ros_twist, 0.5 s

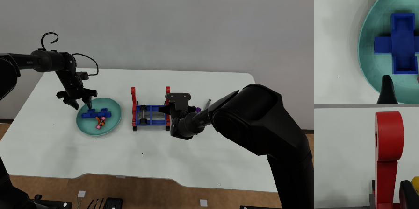R 434 -61 88, 87 6 -50, 6 -100 -1, 16. L 383 316 96, -10 -1 -99, 12 -99 0, 47. Camera 10 -9 658, 58 3 -82, 6 -100 0

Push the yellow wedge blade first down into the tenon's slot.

right_twist: {linear: {x: 0.002, y: 0.000, z: 0.005}, angular: {x: 0.00, y: 0.01, z: 0.00}}
right_gripper: {position: 0.000}
left_twist: {linear: {x: 0.000, y: 0.000, z: 0.000}, angular: {x: 0.00, y: 0.00, z: 0.00}}
left_gripper: {position: 0.047}
